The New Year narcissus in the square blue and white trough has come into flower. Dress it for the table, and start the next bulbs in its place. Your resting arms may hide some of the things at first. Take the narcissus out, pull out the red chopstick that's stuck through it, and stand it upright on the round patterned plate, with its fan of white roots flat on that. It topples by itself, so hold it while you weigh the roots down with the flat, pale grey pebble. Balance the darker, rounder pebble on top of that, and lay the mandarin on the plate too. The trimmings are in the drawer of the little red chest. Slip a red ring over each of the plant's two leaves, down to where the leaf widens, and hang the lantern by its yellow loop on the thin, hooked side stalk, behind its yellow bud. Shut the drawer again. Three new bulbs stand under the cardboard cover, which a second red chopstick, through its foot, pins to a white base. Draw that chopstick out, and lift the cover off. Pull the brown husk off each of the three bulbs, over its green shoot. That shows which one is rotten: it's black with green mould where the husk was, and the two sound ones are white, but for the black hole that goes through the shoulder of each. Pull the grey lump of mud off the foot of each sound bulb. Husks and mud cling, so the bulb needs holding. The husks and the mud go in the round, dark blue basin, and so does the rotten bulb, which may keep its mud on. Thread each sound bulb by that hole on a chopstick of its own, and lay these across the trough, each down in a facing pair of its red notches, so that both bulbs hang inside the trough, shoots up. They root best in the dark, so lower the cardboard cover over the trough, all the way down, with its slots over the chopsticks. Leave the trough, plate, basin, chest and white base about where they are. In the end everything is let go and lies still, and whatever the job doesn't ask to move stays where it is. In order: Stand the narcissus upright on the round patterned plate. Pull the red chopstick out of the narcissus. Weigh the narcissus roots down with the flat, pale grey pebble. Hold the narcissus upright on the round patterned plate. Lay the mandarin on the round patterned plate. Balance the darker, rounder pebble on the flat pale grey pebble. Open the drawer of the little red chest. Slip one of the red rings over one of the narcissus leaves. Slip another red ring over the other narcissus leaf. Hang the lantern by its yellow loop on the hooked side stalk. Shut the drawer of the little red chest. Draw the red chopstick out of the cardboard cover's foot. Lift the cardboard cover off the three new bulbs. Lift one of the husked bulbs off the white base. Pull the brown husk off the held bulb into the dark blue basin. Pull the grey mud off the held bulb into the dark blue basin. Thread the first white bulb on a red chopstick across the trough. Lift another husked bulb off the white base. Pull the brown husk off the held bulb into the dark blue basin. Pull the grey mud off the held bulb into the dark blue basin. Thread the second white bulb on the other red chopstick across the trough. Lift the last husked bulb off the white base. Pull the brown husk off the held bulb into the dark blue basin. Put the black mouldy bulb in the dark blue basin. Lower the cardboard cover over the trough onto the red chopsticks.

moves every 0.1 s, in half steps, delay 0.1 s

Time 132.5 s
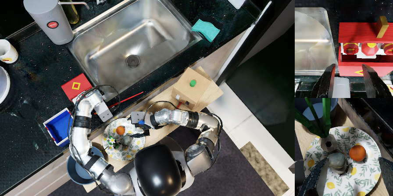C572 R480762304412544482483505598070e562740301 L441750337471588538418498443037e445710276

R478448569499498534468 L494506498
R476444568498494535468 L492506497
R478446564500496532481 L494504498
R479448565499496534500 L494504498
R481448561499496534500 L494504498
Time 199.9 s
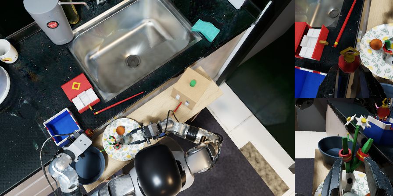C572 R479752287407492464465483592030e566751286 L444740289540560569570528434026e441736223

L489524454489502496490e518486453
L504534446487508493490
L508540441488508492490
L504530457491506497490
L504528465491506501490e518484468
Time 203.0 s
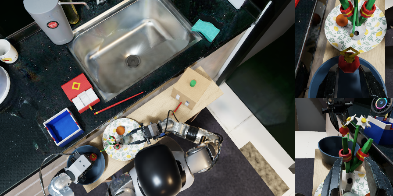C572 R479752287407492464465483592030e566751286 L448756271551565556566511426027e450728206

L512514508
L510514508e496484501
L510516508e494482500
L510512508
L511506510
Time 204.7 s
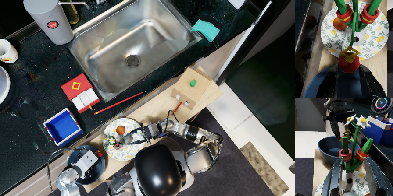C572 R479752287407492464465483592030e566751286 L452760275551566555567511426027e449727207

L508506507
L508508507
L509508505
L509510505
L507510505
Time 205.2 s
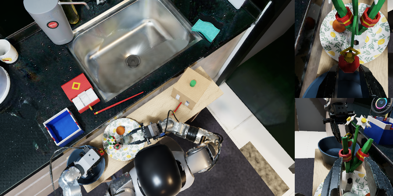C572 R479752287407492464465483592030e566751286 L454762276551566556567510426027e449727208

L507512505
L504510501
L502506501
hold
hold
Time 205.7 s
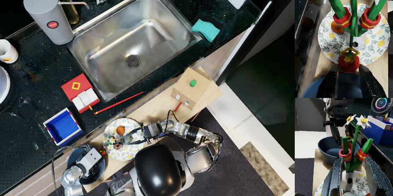C572 R479752287407492464465483592030e566751286 L455763277551566555567510426027e448727208

hold
L498502499499502502515
L498502499499502502515
L498502499500500500512
hold
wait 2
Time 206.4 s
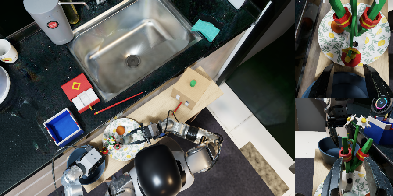C572 R479752287407492464465483592030e566751286 L455763277551566555567510426040e448727208

hold
hold
hold
hold
hold
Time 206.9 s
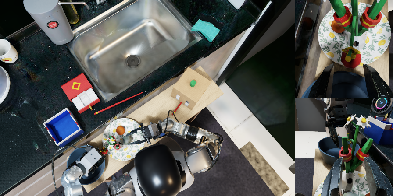C572 R479752287407492464465483592030e566751286 L455763277551566555567510426040e448727208

hold
hold
hold
hold
hold
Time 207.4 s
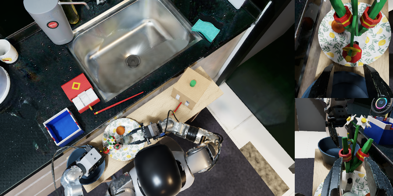C572 R479752287407492464465483592030e566751286 L455763277551566555567510426040e448727208

hold
hold
hold
hold
hold
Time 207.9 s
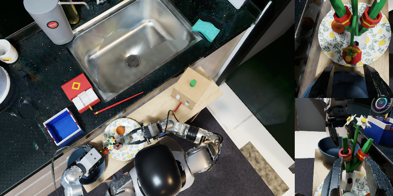C572 R479752287407492464465483592030e566749287 L455763277551566555567510426040e449728207

R512504513507496487492 L488492485
R527510526514492473492 L476486472
R536514536517488464500 L463476466506498502500
R539512535517488464500 L459472466509496503500
R540514537517488464500 L462466480521488505500
R542516538515490463500 L466460494532480505500
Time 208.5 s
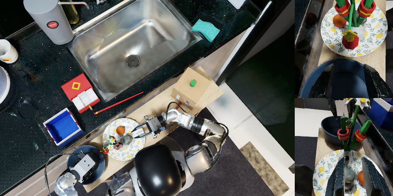C572 R488756295413524456451480585022e570740295 L448759270548562563570517431040e453730205

R544518539515490463500 L471452511542480502500
R545522541515492463500 L473446522544482501500
R545524541517492464500 L475440542546490497460
R543524540517492464500 L479438554542496494460
R532520530514496473500 L487456542530500493475
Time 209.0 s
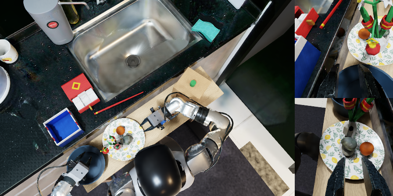C572 R498761302428551454439484578022e571731300 L442747278541538583576536446003e454735206

R526516528510498476500 L493464544522504491495
R525516526512498477500 L495462557524506492500
R527516531516496474500 L496456571527510490500
R521512524510498482500 L499474544516506491500
R519512524508498482500 L503478546512506491500
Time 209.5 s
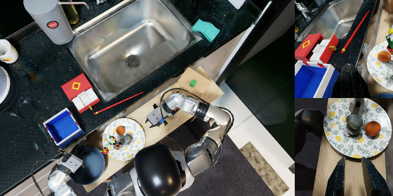C572 R502763305438564455434488574022e570727303 L440740289546523586575542449000e448739214

R523512525511498481500 L505474559513508494500
R525514530515498476500 L505466576517510493500
R521512524511500481500 L503480552509506493500
R519512524511500481500 L509488552504504495500
R523512525512498479500 L512486563503502499500
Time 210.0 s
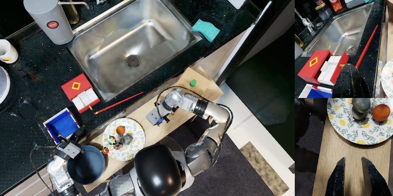C572 R507766308450575457429492570022e569725305 L441735301550513585574544449000e442739224

R525512530515496476500 L515482577504502499500
R520510526510498482500 L511494555
R520510526513500481500 L512506555490496503500
R520510526514498479500 L513508566483494507500
R524510529517496476500 L519508579480494510500
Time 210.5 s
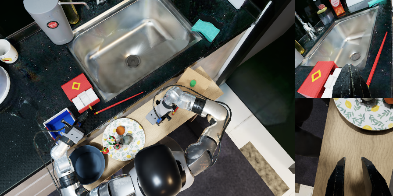C572 R511769312464585462425498566022e567722307 L445732316550514585574545449000e438738234

R516506520510498482500 L512514551483494507500
R522510527514498477500 L505528540474492508500
R530514534517496470500e480472514 L504532542464490511500
R540518544523492464500e477466517 L504534537459488515500
R546522544522492461500 L499552521452484515500
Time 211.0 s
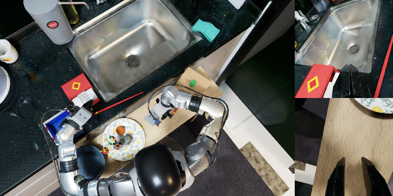C572 R518771317487595471421507560022e563719309 L448738328544538581573537443000e435733245

R554528544522494461500 L499558502454480518500
R557530548523494459500 L502552494459480520500
R557532548523494466500 L500546489466482520500
R552530544520496473500e490486505 L498534489473484516500
R544524539515496480500e492484504 L497522490481486512500
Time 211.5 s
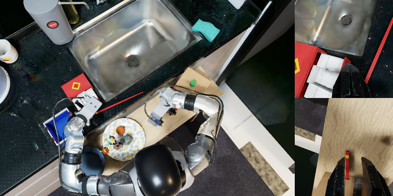C572 R529778324513598484420520556022e560717311 L449749326530564571576529442000e434729251

R536520530512498483500 L498514493488488511500
R530516523510500489500 L497506497492492510500
R515506522508500494500 L499506497492492510500
R507500517507502498500 L499504497492492510500
R504498514504504499500 L497506497492492510500
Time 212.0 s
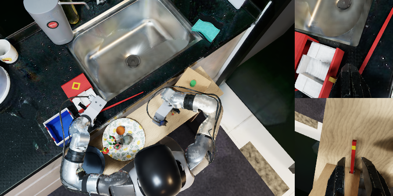C572 R533781326520597488420523555022e559715312 L450753325523572566578527443000e434729253

R502496511e495486502 L494504498492492510500
R502496511e492484504 L496504499492492510500
R503496510 L496504499494492511500
R503498510 L494502498497494509500
R500496511 L493494502500496506500
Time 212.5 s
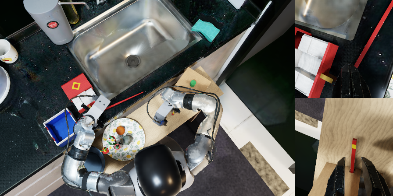C572 R534781327520597488420523555022e559714312 L450757323517578560579526444000e435729255

R500494513 L494488504502496505500
R500494513 L495486507505498504500
R500494513 L495486507505498504500
R500494513 L495484509505500504500
R499494510 L493484508505500504500
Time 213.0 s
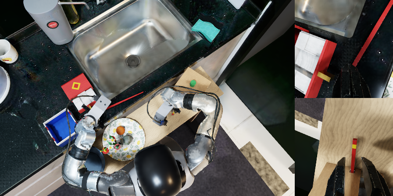C572 R534781327520597489420523556022e559714312 L450758323515579560579526445000e435729256

R497496508 L494486506505498504500
R499498504 L494484506505498504500
R499498504 L494484506505498504500
L494484506506498502500
L495484507506498502500
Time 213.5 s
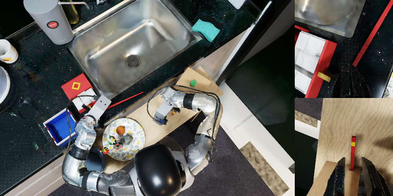C572 R534781328520597489420522556022e559714312 L450758323515579559579526445000e435729256

L495484507506500502500
L495484507506500502500
L495484507506500502500
L493484508505498504500
L493486508505498504500
L492486506505498504500
L492486506505498504500
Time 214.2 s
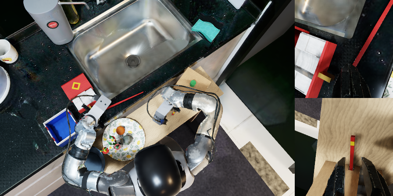C572 R534781328520598490420522556022e559714312 L451757323516579559579526444000e435729256

L494486506506498502500
L494486506506498502500
L494486506506498502500
L493484508508498503500
L493484508507498505500
L495484509505498504500
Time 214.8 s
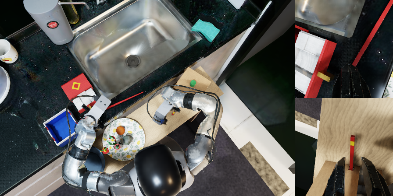C572 R534781328520598490420522556022e558714312 L450758323515579559579526445000e435729256

L495482507505498504500
L494484506506498502500
L494486506506500502500
L495484507506500502500
L493484508505498504500
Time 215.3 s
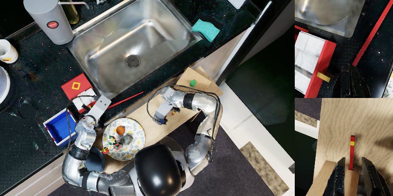C572 R534781328520598490420522556022e558714312 L451758323516579559579526444000e435729256

L491484507505498504500
L492486506505498504500
L494486506505498504500
L494484506505498504500
R504510501500500500494 L485488518505498504500
R508522503500502500494 L479492529506500502500
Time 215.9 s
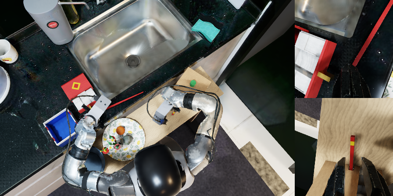C572 R534781328519598490421522557020e558714312 L450758323515579559579526445000e435729257

R511530504 L473494535506500502500
R518536498 L470496536505498504500
R516534497 L468492542507498505500
R513532494 L465490547505498504500
R511528493 L461488550505500504500
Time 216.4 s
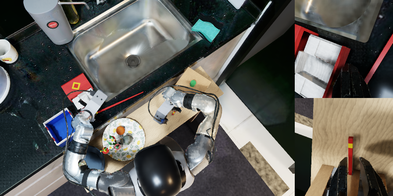C572 R535786330518598490421520558017e558716312 L445759330516579560579526445000e436728260

R512524491 L460488547504498506500
R510520491 L469488534504498506500
R508514490 L473488529505498504500
R507512492 L477484528505500504500
R507510492 L475484529505498504500
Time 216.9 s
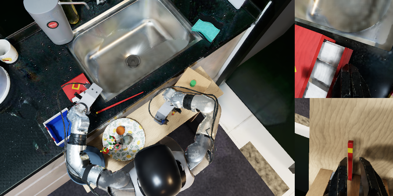C572 R535788329518598490421520558017e558717312 L440760337516578560579526445000e438727266

R507510492 L477486524505498504500
R508510490 L480484521505498504500
R508510490 L481484519
R508510490 L484486516
R508510490 L484486516
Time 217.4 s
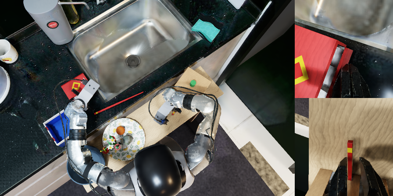C572 R535788330518598491421520558017e558718312 L438760341516578561579527445000e440726269

R508510490 L483486517
R505506493 L487484514
R504506495 L488486509
R504506495 L492486506
R505506493 L492484506
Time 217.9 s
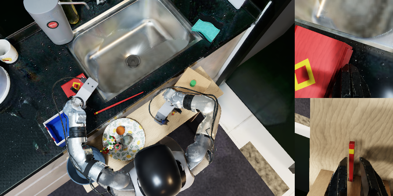C572 R536788329519598490421521558017e558718312 L437760343516578561579527445000e441726271

R505506493 L492484506
R504506495 L492486504
R504506495 L492484504
R504506495 L494484506
R505506493 L494486504
R505506493 L492484504
R505506493 L494484506
R504506495 L494484506
R504506495 L492484504
